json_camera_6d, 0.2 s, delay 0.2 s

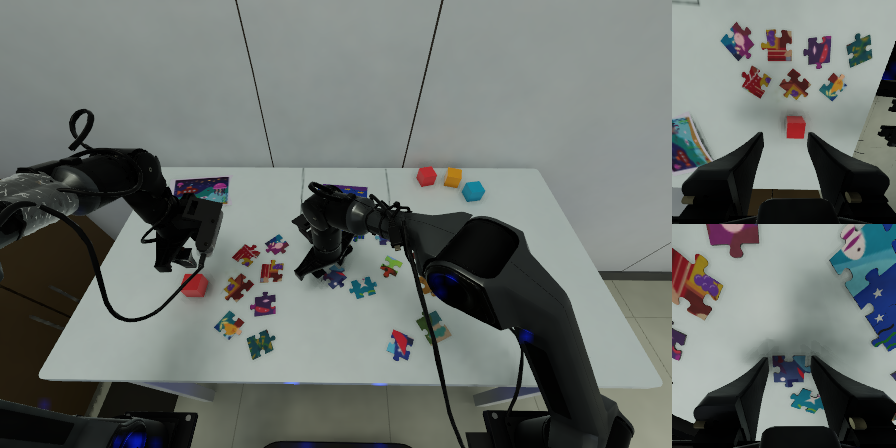R -17 101 668, 2 60 80, 74 -54 39, 54. L -284 53 575, 1 61 79, 2 79 -61, 56. Camera 617, -1 -60 -80
{"right": {"position": [-0.017, 0.101, 0.668], "rotation": [-0.671, -0.588, 0.453, 0.742, -0.545, 0.391], "gripper": 0.054}, "left": {"position": [-0.284, 0.053, 0.575], "rotation": [1.000, -0.023, 0.005, 0.022, 0.795, -0.607], "gripper": 0.056}}

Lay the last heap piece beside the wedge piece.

{"right": {"position": [-0.017, 0.107, 0.675], "rotation": [-0.671, -0.589, 0.451, 0.742, -0.545, 0.392], "gripper": 0.053}, "left": {"position": [-0.284, 0.053, 0.575], "rotation": [1.000, -0.024, 0.005, 0.022, 0.794, -0.607], "gripper": 0.056}}
